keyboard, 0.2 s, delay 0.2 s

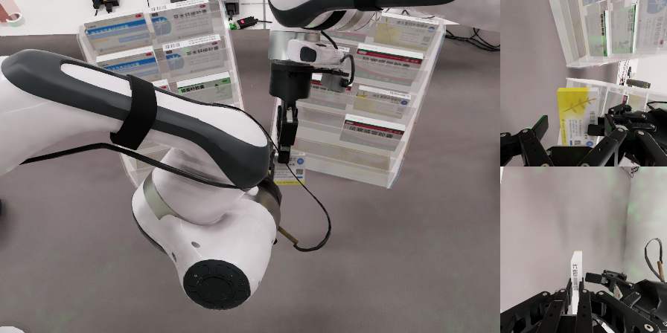R 43 581 373, -9 76 -64, 0 -65 -76, 13. L 19 596 343, 19 63 75, 0 -76 65, 89. Camera 799, -3 86 52, 100 4 0

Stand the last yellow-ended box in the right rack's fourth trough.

R> d12 f1 w21 i7 e1 l2 x1 L> a1 w2 k3 q4 l5
